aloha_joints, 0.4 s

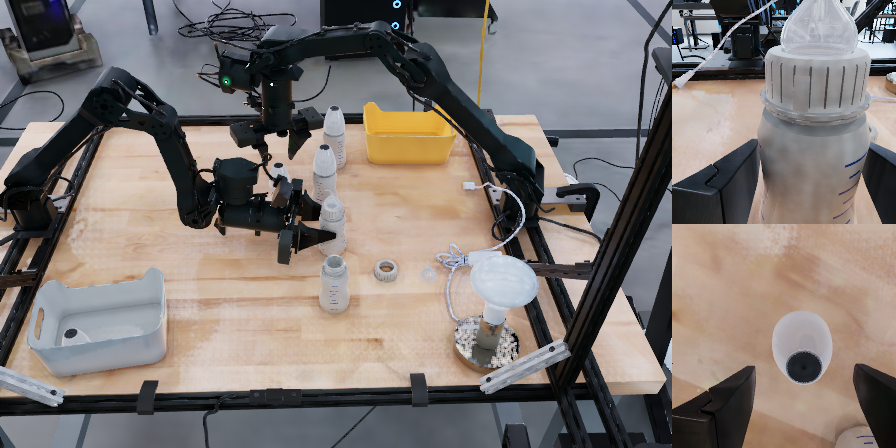R joints -16 140 127 -73 -1 49, 137 8 69, 0 4 -100, 46 -89 -4, 49. L joints -5 138 58 74 1 1, -57 -96 59, -11 -99 -10, -99 11 1, 46. Camera -873 -73 813, 74 -3 -68, -3 -100 1
[-0.080, 2.417, 1.012, 1.298, 0.019, 0.010, 0.58, -0.271, 2.448, 2.209, -1.274, -0.010, 0.847, 0.62]

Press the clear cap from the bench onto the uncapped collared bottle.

[-0.080, 2.417, 1.012, 1.298, 0.019, 0.010, 0.00, -0.275, 2.542, 2.237, -1.263, -0.017, 0.843, 0.63]
